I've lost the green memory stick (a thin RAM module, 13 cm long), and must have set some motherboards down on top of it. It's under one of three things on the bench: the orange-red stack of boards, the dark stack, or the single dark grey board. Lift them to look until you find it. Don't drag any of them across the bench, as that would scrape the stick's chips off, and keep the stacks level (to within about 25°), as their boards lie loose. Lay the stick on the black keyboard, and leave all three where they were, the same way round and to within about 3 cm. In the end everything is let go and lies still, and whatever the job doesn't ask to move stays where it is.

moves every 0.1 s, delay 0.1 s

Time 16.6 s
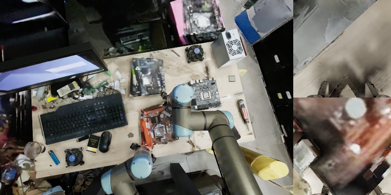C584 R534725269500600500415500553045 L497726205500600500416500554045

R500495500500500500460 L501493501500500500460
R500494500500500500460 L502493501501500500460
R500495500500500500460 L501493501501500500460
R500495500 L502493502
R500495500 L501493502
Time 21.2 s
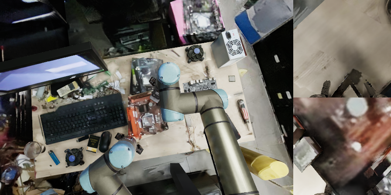C584 R518707284500600500415500553041 L481708220499600500416500554041

R488501511 L490498513
R487502510 L490498512
R487502510 L490499512
R487502510 L490498512
R487502511 L489498513
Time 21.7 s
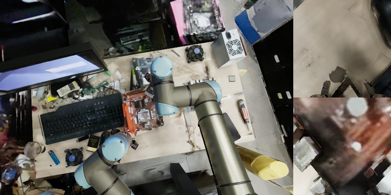C584 R513707289500600500415500553041 L475708225499600500416500554041

R488502511 L490498513
R488502510 L490498513
R488501509 L490498512
R491501506 L493498508
R492501505 L494498507
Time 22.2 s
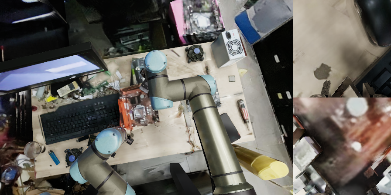C584 R508707294500600500415500553041 L470707230499600500416500554041

R493500506 L495497508
R492500507 L494496509
R492497507 L494493509
R491494506 L493491509
R490491507 L492488509
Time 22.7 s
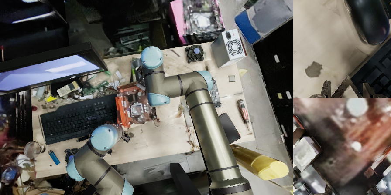C584 R505706297500600500415500553041 L467706233499600500416500554041

R490491507 L492487509
R490491507 L493486509
R491492508 L493487510
R494495505 L496491507
R497499502 L499495504
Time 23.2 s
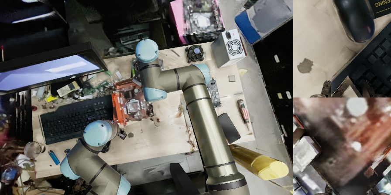C584 R501701301500600500415500553041 L463702236499600499416500554041

R499502499 L501497501
R499502499 L501497501
R499502499 L501497501
R499501499 L501498501
R499501499 L501498501
L501499501
L501499501
L501499501
L501499501
L501499501
L501499501
L501499501
R501502497 L503499499
R503502495 L505499497
R507502491 L509500494
R510501489 L511501492
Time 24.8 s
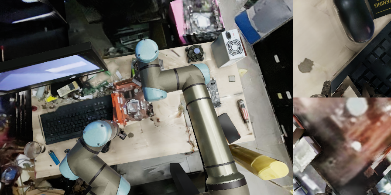C584 R501701300500600500415500553040 L464701236499600499416500554041

R511502488 L513501491
R511502488 L513501491
R511502488 L513501491
R511502488 L513501491
R510501488 L513501491
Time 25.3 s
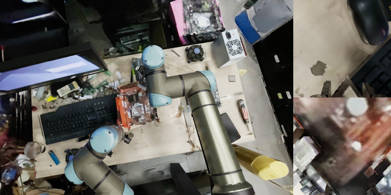C584 R507703295500600500415500553040 L469702231499600499416500554041

R510501488 L513501491
R510501488 L513501490
R510502488 L513501490
R511502488 L513501490
R511502488 L513501491
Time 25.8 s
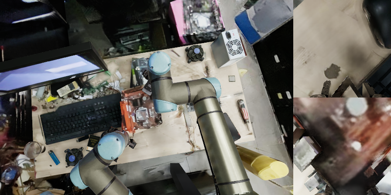C584 R512703290500600500415500553040 L474703226499600499416500554041

R511502488 L513501491
R510502488 L513501491
R510502488 L513501491
R510502488 L513501491
R511502487 L513501491
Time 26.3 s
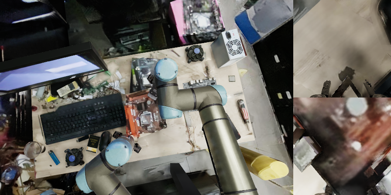C584 R517704286500600500415500553040 L479704221499600499416500554041

R510501487 L513501491
R510501487 L513501491
R510502488 L513501491
R510503487 L513501491
R510502487 L513501491
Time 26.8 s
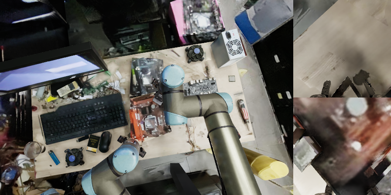C584 R523705281500600501415500553040 L485705216499600499416500554041

R510502487 L513501491
R510502488 L513500491
R510503487 L513501491
R511503487 L514501491
R511503487 L514502491
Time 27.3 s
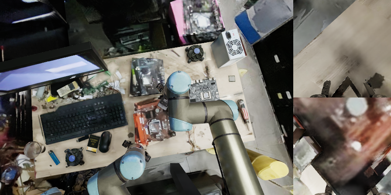C584 R528706276500600501415500553040 L490706211499600499416500554041

R510505488 L513504492
R509507488 L512506492
R508509489 L511507493
R506511491 L509510494
R504514493 L507513496
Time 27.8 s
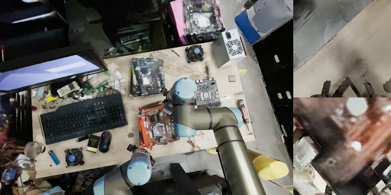C584 R533709271500600501415500553040 L495709206499600500416500554040

R503515494 L506514498
R502517495 L504515499
R500518496 L503515500
R499518497 L502516501
R499518498 L502516502
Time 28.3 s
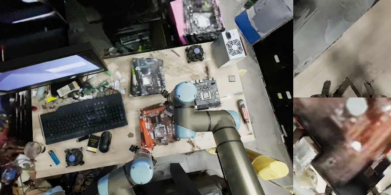C584 R534715270500600501415500553040 L497716205499600500416500554040

R499518498 L501516502
R498519497 L501516502
R498516497 L501513502
R499514497 L501511502
R499510497499500500524 L501507502500500499524
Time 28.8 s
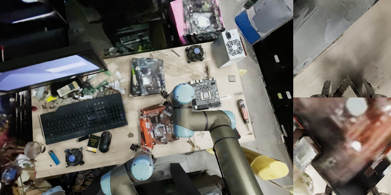C584 R534722270500600501415500553040 L497723205499600500416500554040

R499508497499500500524 L501505502500500499524
R498505497499500500524 L501502502501500499524
R499503499499500500517 L499502500500500500517
R500501500500500500505 L499502499500500501505
hold
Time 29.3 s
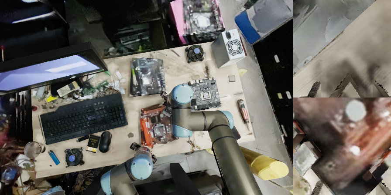C584 R534724269500600500415500553064 L497724206500600500416500554064

R501496501 L499497499
R501492501 L499493500
R500487501 L500487500
R500484501 L500485500
R501482501 L499484500
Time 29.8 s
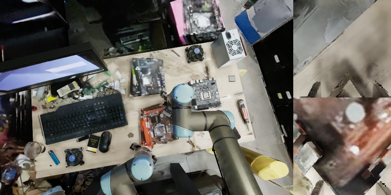C584 R534722269500600500415500553064 L497721206500600500416500554064

R501483501 L499484500
R501483501 L500484500
R500483501 L500484500
R500483501500500500518 L499484500
R501483501500500500518 L499484500
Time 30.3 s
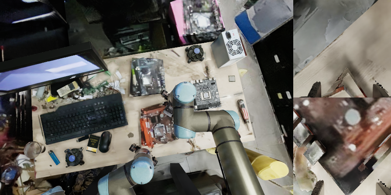C584 R534714269500600500415500553065 L497714206500600500416500554064

R501483501500500500516 L499484500
R501489500 L500490500
R500495501 L499496500
hold
hold
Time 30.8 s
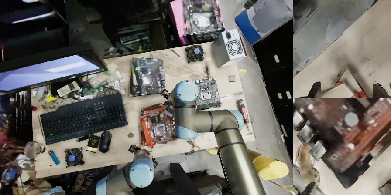C584 R534709269500600500415500553082 L497709206500600500416500554064

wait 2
L501499507
L504497528500502500500
L506495559500504500500
L502496588500506500500
L493499609500507500500
L480504619500507500500
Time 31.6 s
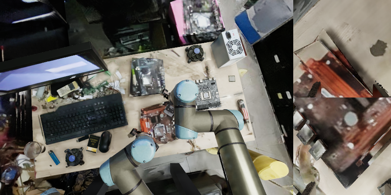C584 R534709269500600500415500553082 L498707229500600500419500558064

L467509619499507500500
L458512607499507500500
L458512585499506500500
L470509554500504500500
L486505523
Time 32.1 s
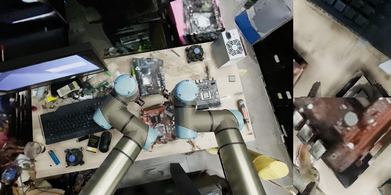C584 R534709269500600500415500553082 L483710277500600500425500567064

L497502505
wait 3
R500499503
R499498513500502500500
R497496527
R494495540500504500500
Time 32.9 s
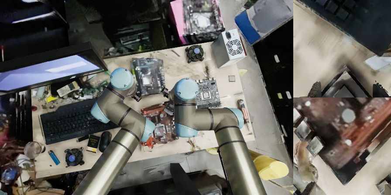C584 R534709272500600500416500554082 L480711280500600500426500567064

R492494550500504500500
R490495557500506500500
R489496561500506500500
R487497562500507500500
R487499560500506500500
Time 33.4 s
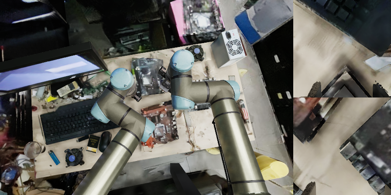C584 R530706297500600500420500561082 L481711280500600500426500567064

R486501557500506500500
R486504551500506500500
R487506544500506500500
R488506536500505500500
R490506528499504500500
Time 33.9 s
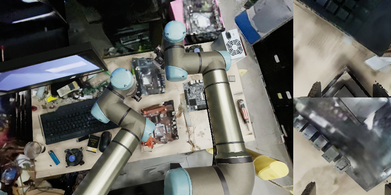C584 R524707321500600500427500568082 L481711280500600500426500567064

R492505521500503500500
R495504512
R497502505
hold
hold
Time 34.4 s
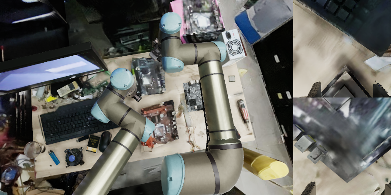C584 R521708328500600500429500571082 L480711280500600500426500567064

hold
hold
R499505498 L499504500
R498510497 L498508499
R498513497 L498510499
R498511498 L498510499
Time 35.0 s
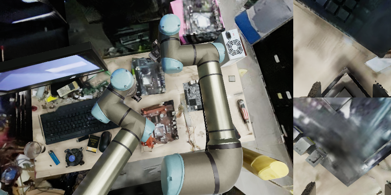C584 R521711327500600500429500571082 L480713280500600500426500567064

R498511498 L498510500
R498512498 L499511500
R499512499 L499510501
R500514499 L500510501
R500514499 L500510501
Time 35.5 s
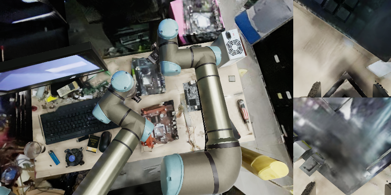C584 R520716327500600500429500571082 L480718279500600500426500567064

R500514499 L499511500500499500500
R500514500 L499511500
R500514500 L500510500
R500513500 L500510501
R500512499 L500510501
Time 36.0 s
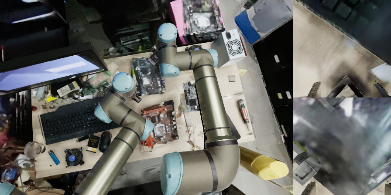C584 R520722327500600500429500571082 L480723279500600500425500567064

R500510500500500500478 L500509501
R500508500500500500478 L500507501
R500503500500500500481 L500502500500500500460
R500499500 L499499500500500500460
R500497499 L499496500500500500460
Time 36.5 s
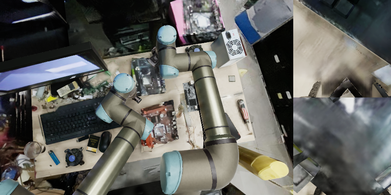C584 R520726327500600500429500571060 L480726279500600499425500567055

R500495500 L500494501501500500460
R500493500 L501492502501500500460
R500492500 L501491502501500500460
R499492500 L501491502501500499460
R499491501 L501491502
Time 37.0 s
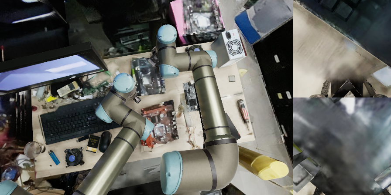C584 R520725326501600500429501571060 L479725279499600499425500567042

R499492500 L501491502
R499491500 L501490502
R500490500 L501489502
R500489500 L501488502
R499485501 L502484503
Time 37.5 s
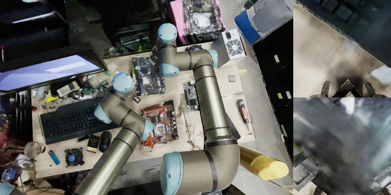C584 R520722326501600500429501571060 L479722279500600499425500567041

R499482501 L502481503
R499480501 L502479503
R499480500 L501479502
R499480500 L501479502
R499480500 L501479502
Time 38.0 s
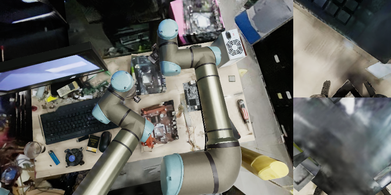C584 R520716326501600500429501571060 L479715279500600499425500567041

R499481500 L501481503
R499487500 L501487503
R499493500 L501492503
R499496500 L501495502
R499496500 L502495502
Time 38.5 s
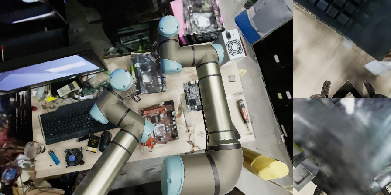C584 R520711327501600500429500571060 L479711279500600499425500567041

R499497500 L501495502
R499498500 L501496502
R499498500 L501496502
R499498500 L501496502
L501496502
L501496502
L501497502
L501497502
L501497502
L501497502
L501497502
R500498497 L502496499
R500497494 L502494497
R501495489 L503493491
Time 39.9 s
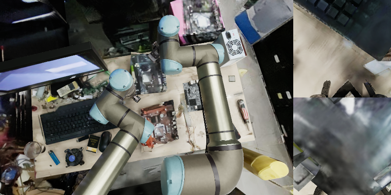C584 R520710326501600500429500571060 L479710279500600500425500567041

R501495486 L503492488
R502495484 L504492486
R502495485 L504492487
R502495485 L504492487
R502496485 L503493487
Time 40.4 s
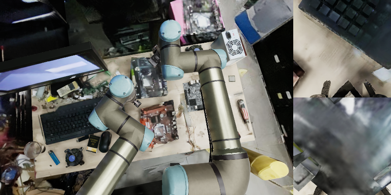C584 R521708320501600500429500571060 L480708272500600499425500566041

R502498484 L504495486
R502499484 L504496486
R502499483 L504496485
R502499484 L504496486
R502499484 L504496486
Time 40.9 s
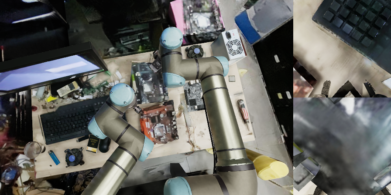C584 R522707313501600500429500571060 L481707265500600499425500566041

R502500484 L504497486
R502500483 L504497486
R502500483 L504497486
R502499484 L504496486
R501500484 L504496486
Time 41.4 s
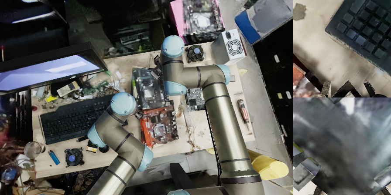C584 R523706306501600500429500571060 L482707258500600499425500567041

R502500484 L504497486
R502500484 L504497486
R502500483 L504497486
R502500484 L504497486
R502500484 L504497486
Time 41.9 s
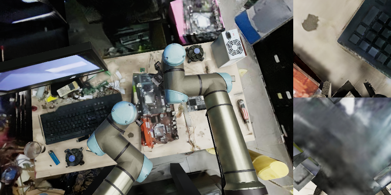C584 R524706298501600500429500571060 L483707251500600499425500566041

R502500484 L504497486
R502500483 L504497485
R502500483 L504497485
R502500484 L504497486
R502501484 L504498486
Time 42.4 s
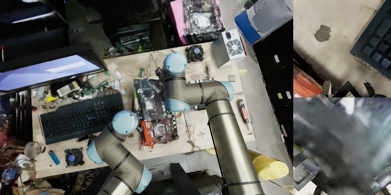C584 R525706291501600500429500571060 L484707243500600500425500566041

R502501484 L504498486
R502500483 L504497485
R502500483 L504497486
R502500484 L504497486
R502500484 L504497486
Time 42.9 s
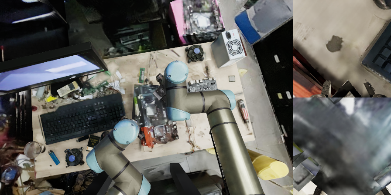C584 R526706284501600500429500571060 L485707236500600499425500566041

R502500484 L504497486
R502500483 L504497486
R502500483 L504498486
R502500483 L504497486
R502501484 L504498486
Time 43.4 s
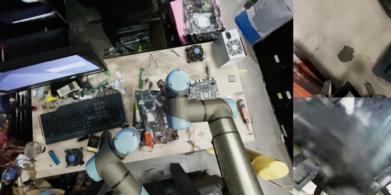C584 R527706277501600501429500571061 L485706229500600499425500567041

R502501484 L504497486
R502501483 L504498486
R502500483 L504497485
R502501483 L504498486
R502504485 L504501487
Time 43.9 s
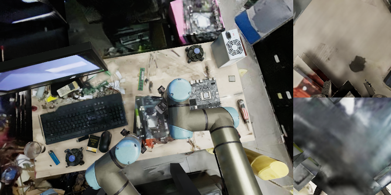C584 R527706269501600500429500571061 L486706221500600500425500567041

R502508486 L504505489
R501511486 L504507489
R501511486 L504508489
R501508489 L504505492
R501507494 L503505497
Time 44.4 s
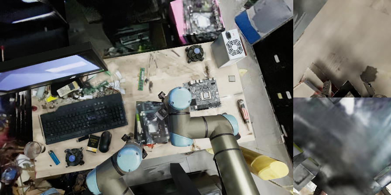C584 R528709263501600501429500571061 L487710215499600499425500566041

R500508498 L503505501
R500509499499500501522 L502505502500500500524
R500509499499500501522 L502504502500500500524
R500505499499500500520 L502501502500500500524
R501503500500500499508 L500501501500500500517
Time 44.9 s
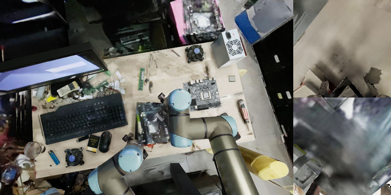C584 R528712262500600500429500571078 L488712215500600500425500567053

R501502500 L499501500500500500505
R501502500
R501498500 L500496500
R501494500 L500492500
R501488500 L500486500
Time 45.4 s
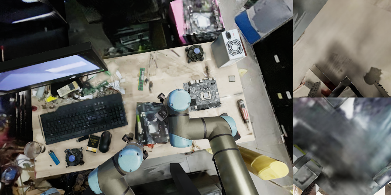C584 R528712262500600500429500570082 L488712215500600500425500567064

R501484500 L500484500
R501483500 L500483500
R501483501 L500483500
R501483501 L500483501
R501483501 L501483501
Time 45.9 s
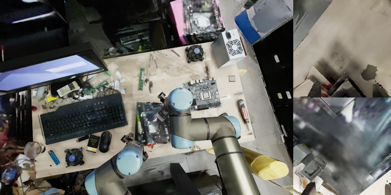C584 R528705262500600500429500570082 L488705215500600500425500567064

R501483500 L500483501
R501483501 L500483500
R501483501 L500483500
R501489501 L500489500
R501495500 L500495500
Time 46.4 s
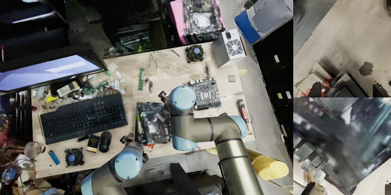C584 R528698262500600500429500570082 L488698215500600500425500567064

hold
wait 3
R527497496
R573492483
R590490476
R558493482
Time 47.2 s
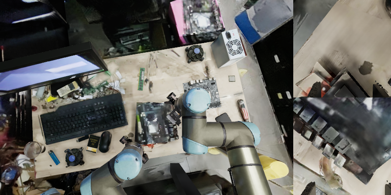C584 R543695259500600500429500571082 L488697215500600500425500567064

R517498494
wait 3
L502499504
L508497516500497500500
L515496534500493500500
L521496552500488500500
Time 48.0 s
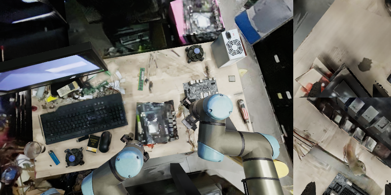C584 R553694256500600500429500571082 L490696218500600500424500565064

L523498568500486500500
L523502580500483500500
L519508590500482500500
L513514596500481500500
L505520599500481500500
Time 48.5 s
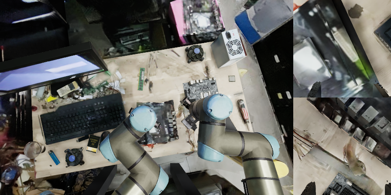C584 R553694256500600500429500571082 L499696252500600500410500544064

L497526597500481500500
L490530590499482501500
L485531579499484501500
L483529565500487500500
L484524548500490500500
